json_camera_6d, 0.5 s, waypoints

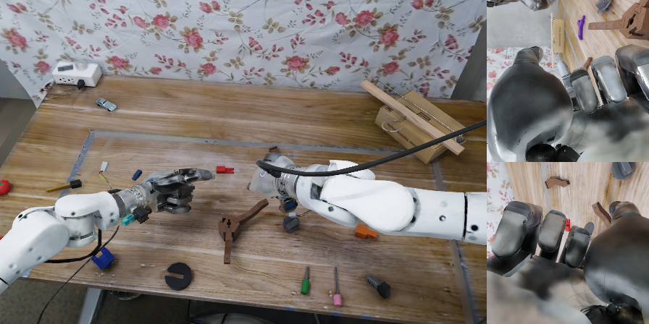R 70 84 833, 8 51 86, 66 61 -43, 32, tips 30 -138 246, 30 -179 245, 29 -143 144, 51 -138 138, 63 -148 117. L -75 34 855, 100 -3 -7, 7 3 100, 29, tips -43 150 229, -42 188 229, -14 157 133, 6 159 130, 23 168 117. Camera 891, 0 -60 -80
{"right": {"position": [0.070, 0.084, 0.833], "rotation": [0.744, -0.602, 0.288, 0.663, 0.614, -0.429], "gripper": 0.032, "thumb": [0.030, -0.138, 0.246], "index": [0.030, -0.179, 0.245], "middle": [0.029, -0.143, 0.144], "ring": [0.051, -0.138, 0.138], "little": [0.063, -0.148, 0.117]}, "left": {"position": [-0.075, 0.034, 0.855], "rotation": [0.031, 0.999, -0.037, 0.070, 0.034, 0.997], "gripper": 0.029, "thumb": [-0.043, 0.150, 0.229], "index": [-0.042, 0.188, 0.229], "middle": [-0.014, 0.157, 0.133], "ring": [0.006, 0.159, 0.130], "little": [0.023, 0.168, 0.117]}}

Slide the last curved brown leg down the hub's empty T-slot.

{"right": {"position": [0.122, 0.036, 0.894], "rotation": [0.427, -0.886, 0.183, 0.893, 0.380, -0.242], "gripper": 0.038, "thumb": [0.030, -0.136, 0.246], "index": [0.030, -0.181, 0.245], "middle": [0.029, -0.143, 0.144], "ring": [0.051, -0.138, 0.138], "little": [0.063, -0.148, 0.117]}, "left": {"position": [-0.075, 0.034, 0.855], "rotation": [0.032, 0.999, -0.037, 0.068, 0.035, 0.997], "gripper": 0.032, "thumb": [-0.043, 0.151, 0.229], "index": [-0.041, 0.187, 0.229], "middle": [-0.014, 0.157, 0.133], "ring": [0.006, 0.159, 0.130], "little": [0.023, 0.168, 0.117]}}
